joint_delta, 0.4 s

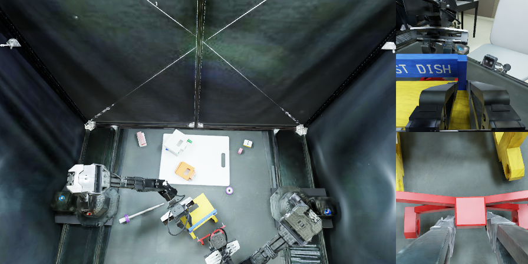R joints 41 23 14 -46 72 127, -143 -86 67, 61 34 -71, 47 -88 -1, 22. L joints 8 12 32 -90 52 128, -108 21 130, -73 -53 -42, -59 81 -1, 12. Camera -177 10 1254, 42 -2 -91, 2 -100 3

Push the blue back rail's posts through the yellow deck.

R467511512479471499478 L500500500500500500488
